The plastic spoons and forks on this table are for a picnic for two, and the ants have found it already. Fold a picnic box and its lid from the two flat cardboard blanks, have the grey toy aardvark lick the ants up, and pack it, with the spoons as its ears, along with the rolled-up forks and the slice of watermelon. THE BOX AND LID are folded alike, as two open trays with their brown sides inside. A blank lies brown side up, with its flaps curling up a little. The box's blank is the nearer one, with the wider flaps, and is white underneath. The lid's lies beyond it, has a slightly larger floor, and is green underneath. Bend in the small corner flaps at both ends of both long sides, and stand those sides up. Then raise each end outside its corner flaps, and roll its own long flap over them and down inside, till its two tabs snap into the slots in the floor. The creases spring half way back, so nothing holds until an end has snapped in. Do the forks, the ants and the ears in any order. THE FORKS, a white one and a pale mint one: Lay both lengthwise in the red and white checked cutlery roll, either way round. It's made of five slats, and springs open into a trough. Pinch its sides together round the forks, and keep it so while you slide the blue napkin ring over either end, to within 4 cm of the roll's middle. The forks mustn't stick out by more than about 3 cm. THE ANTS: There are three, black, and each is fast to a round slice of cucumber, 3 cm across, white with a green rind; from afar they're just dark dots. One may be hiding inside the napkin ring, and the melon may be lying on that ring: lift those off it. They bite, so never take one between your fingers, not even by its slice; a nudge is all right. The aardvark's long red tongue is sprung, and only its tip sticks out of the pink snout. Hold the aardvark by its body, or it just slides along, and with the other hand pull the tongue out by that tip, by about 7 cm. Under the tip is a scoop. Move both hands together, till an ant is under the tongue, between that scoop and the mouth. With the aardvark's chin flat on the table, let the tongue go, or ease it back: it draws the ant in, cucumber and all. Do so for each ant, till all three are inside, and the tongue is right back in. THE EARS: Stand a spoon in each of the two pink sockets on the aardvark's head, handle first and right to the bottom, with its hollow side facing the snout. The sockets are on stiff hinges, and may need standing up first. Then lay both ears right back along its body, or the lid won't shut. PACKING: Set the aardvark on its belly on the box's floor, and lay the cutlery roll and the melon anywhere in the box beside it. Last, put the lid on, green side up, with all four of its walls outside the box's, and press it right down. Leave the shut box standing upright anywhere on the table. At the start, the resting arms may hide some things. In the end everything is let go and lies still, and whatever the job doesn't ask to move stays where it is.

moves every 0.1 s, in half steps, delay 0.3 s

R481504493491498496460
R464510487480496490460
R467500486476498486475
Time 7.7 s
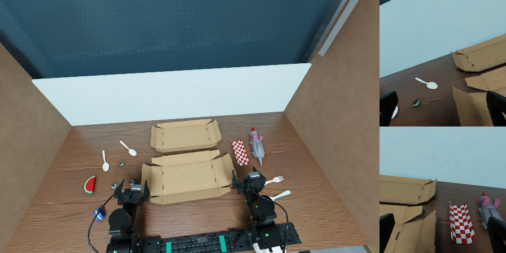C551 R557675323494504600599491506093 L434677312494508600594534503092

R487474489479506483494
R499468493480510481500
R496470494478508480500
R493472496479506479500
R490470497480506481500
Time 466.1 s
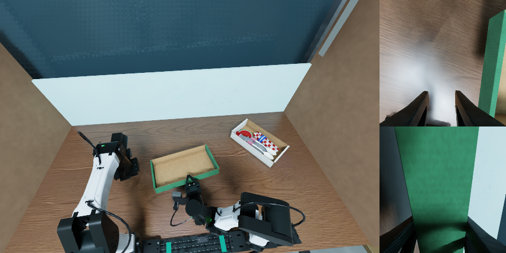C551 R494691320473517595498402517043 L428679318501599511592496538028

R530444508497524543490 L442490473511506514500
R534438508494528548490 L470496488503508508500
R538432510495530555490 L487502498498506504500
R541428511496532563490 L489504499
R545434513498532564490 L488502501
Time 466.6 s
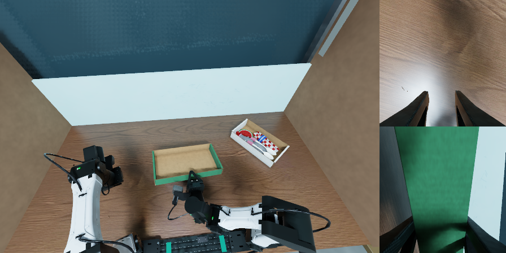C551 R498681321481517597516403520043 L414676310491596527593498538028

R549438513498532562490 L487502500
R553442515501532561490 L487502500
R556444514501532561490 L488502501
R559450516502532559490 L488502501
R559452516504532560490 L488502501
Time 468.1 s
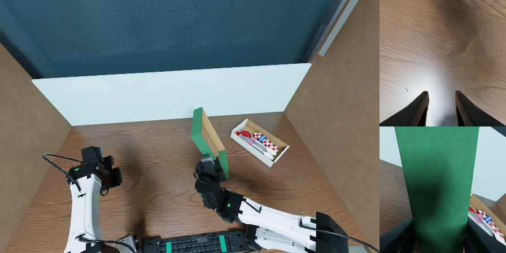C551 R522660329513516598591458495043 L413676310491596526593499536028

R534514499502512510490
R534514499502512510490
R530514497501510507490
R524516496501508503490
R521518495499506497490
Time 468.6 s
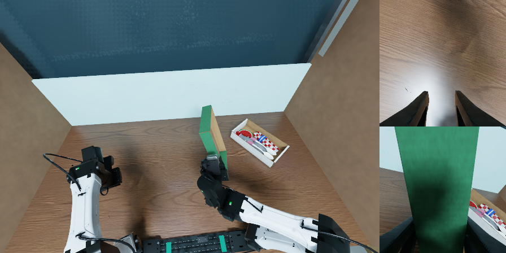C551 R526660330517516597595470488043 L413677310491596526593499537028

R518518495498506495490
R518518495498504495490
R516518495498504495490
R516518495498504495490
R516518495498504495490
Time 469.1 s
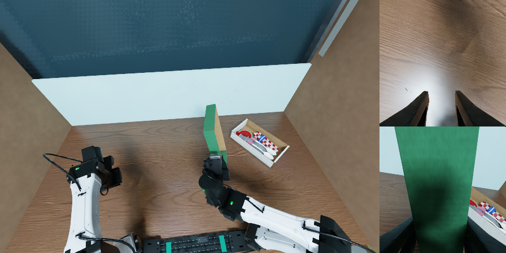C551 R527659330518515597595473486043 L413677310491596526593499537028

R516518495498504495490
R516518495498504495490
R516518495498504495490
R513512495498504495490
R509506495
R506504496
R505504498
R504502497
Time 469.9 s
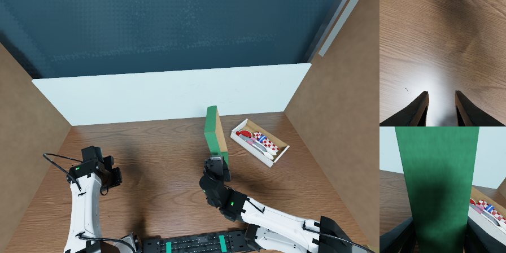C551 R528661330519516597595472486043 L413677310491596525593499537028

R504504497
R504504497
R503504499
R503504499
R503504499
R503504499
R503504499
R503504499
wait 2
R520498505505508513490
R539494512508514529490
R552492517513520542490
R552488517515520550490
R547494517516518553490
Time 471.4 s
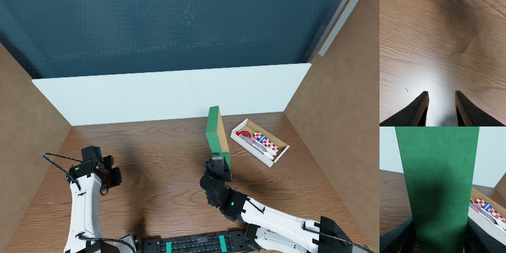C551 R532662331524516596595474481043 L412676310491596526593499537028

R544494520518518554490
R541496520520516554490
R541496520521516553490
R542498519521514553490
R541498520523514552490
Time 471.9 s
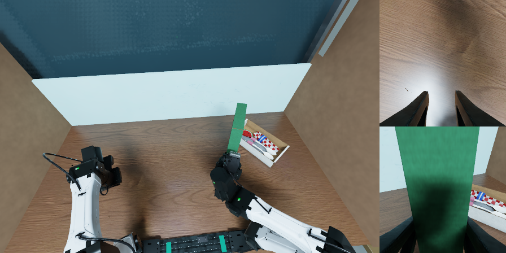C551 R545660334538514592592506461043 L412676310491596526593499537028

R539506524523516552490
R535514528522516551490
R537516529523516549490
R537512529525514548490
R539508526528514547490
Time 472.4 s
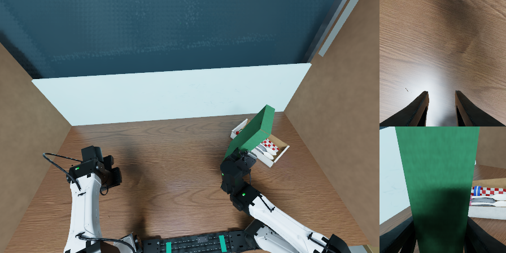C551 R556660337548514587579535450043 L412676310491596526593499537028

R539510526528514547490
R538516528529514546490
R539516528531514546490
R538524528531514545490
R538528528532512543490
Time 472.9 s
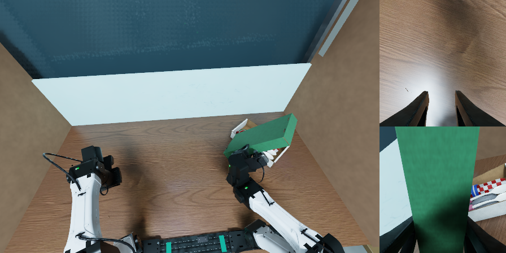C551 R569661342560514579553567448043 L412676310491596526593499537028

R534536526531512540490
R534540526531512540490
R530546524533514541490
R529550523534514539490
R523554520537514538490
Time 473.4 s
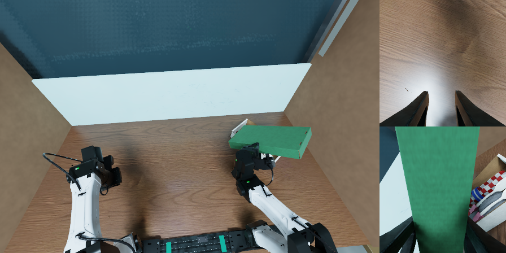C551 R579665345568513572526588459043 L412676310491596526593499537028

R522556518537516538490
R522560515532514534490 L502502501
R522560511531516531490 L502504501498502499500
R519560507521510521490 L501506503
R515556505511506514490 L503506504
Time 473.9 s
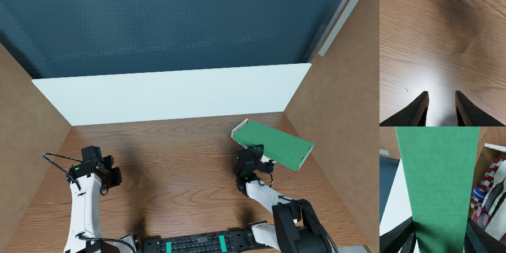C551 R585673348573513567502598478043 L412676310491596526593499537028

R511546505504500506490 L503504504
R507538508 L504504502496502498500
R502534510 L504504502
R499532511495494502490 L504504502
R498530513495494502490 L506504501
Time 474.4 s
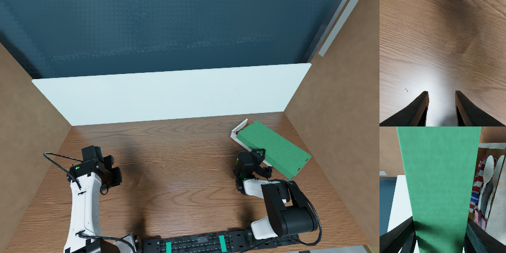C551 R590683348577513562490599491043 L412677311491596525593499537028

R498526513497494501490 L506504501
R498526513497492501490 L506504501
R495522511496492500490 L505504498
R493516510496492500490 L504502500
R488512512496490500490 L505504498
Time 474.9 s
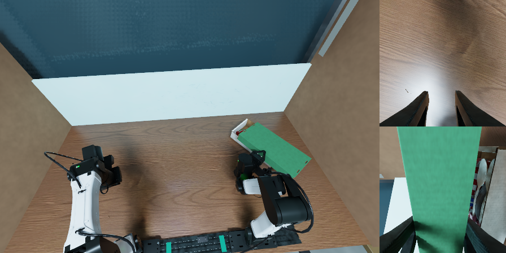C551 R591687349578514561490599491043 L412677311491597524593499537028

R485512513494490499490 L505502498
R485512513494490499490 L505504498
R488510512494490499490 L505504498
R488510512494492499490 L505502498
R488510512494492499490 L505504498
R488510510496492500490 L505504498
R488508512496492500490 L505504498
R488508512496492500490 L505504498
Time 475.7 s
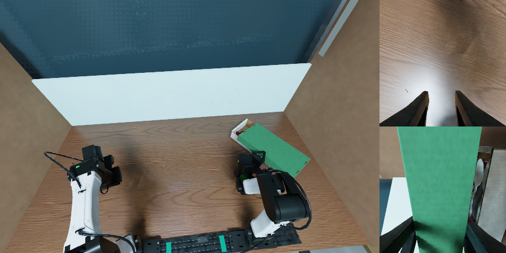C551 R592688349578514561489599491043 L412677311491597524593499537028

R488508512496492500490 L505504498
R488506512496492500490 L505504498
R488506512496492500490 L505504498
R489504513498492499490 L503502499
R490502511500492500490 L504504497
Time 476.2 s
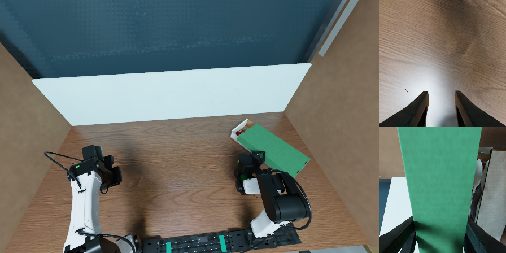C551 R592689349578515561489599489043 L412677311491597524593499537028

R490502511500492500490 L504502497
R491504509498494499490 L504504497
R491504509498494499490 L503502499
R491504509 L503504499
R491504509 L503504499
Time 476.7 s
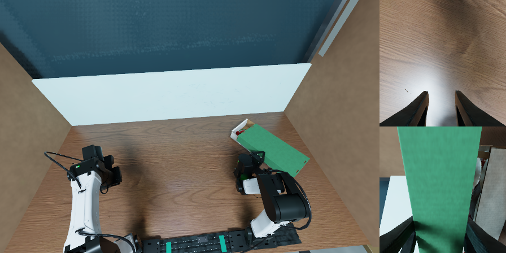C551 R591689349577515562489599489043 L412677311491597524593499537028

R491504509 L504504497
R491504509 L504502497
R492502507 L504504500
R493500505 L503504499
R496500504 L503502499
R496500503 L503502499
R496500503 L503504499
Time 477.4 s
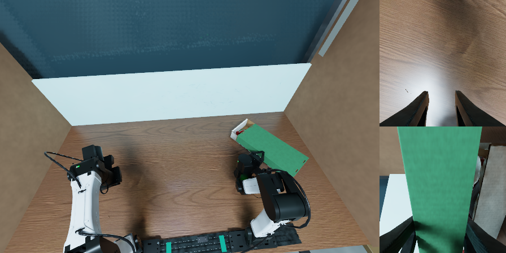C551 R591690350576516563490599488043 L412677311491597524593499537028

R496500503 L504504500
R496500503 L504502497
R505492531504500502490 L504504497
R514484558506502505490 L503504499
R519474583512502508490 L503502499
R517472564513502506490 L504502497
R519478565512502508490 L504504500
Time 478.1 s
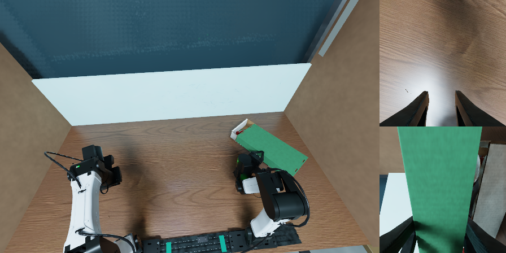C551 R591690351576516563490599487043 L412677311491597524593499537028

R522484573511502510490 L503504499
R522482573513502509490 L503502499
R522478578515500510490 L504502497
R523480580513500511490 L504504497
R521480575511502510490 L504504500
